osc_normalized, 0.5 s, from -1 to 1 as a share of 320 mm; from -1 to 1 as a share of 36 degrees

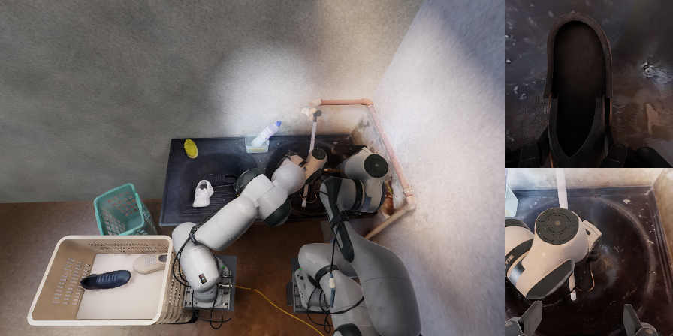R 348 -302 261, 46 0 -89, 0 -100 0, 89. L 512 -259 -120, 12 -2 -99, 8 -100 3, 59. Camera -184 33 1157, 52 2 -85, 3 -100 0

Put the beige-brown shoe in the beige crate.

[0.000, 0.000, 0.000, 0.000, 0.000, 0.000, -1.00, -0.005, 0.008, 0.033, 0.000, 0.003, 0.000, 0.57]
